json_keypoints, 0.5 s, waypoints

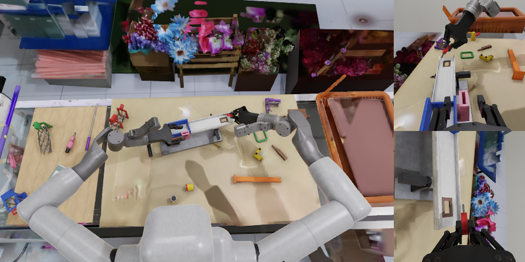R 550 -203 123, 48 68 -55, 64 15 75, 10. L 460 15 152, 21 -94 -27, -98 -22 0, 44. Camera 41 -40 1125, 40 -1 -92, -3 -100 -1
{"right": {"points": [492.0, -285.0, 189.0, 540.1, -205.2, 111.9, 559.1, -200.7, 134.0]}, "left": {"points": [435.2, 127.9, 183.6, 428.9, 8.0, 151.6, 491.7, 21.9, 151.7]}}

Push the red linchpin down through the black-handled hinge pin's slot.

{"right": {"points": [533.4, -218.4, 241.3, 578.1, -163.7, 143.7, 584.0, -149.5, 156.5]}, "left": {"points": [435.4, 127.8, 183.8, 428.6, 8.0, 151.7, 491.7, 21.8, 151.8]}}
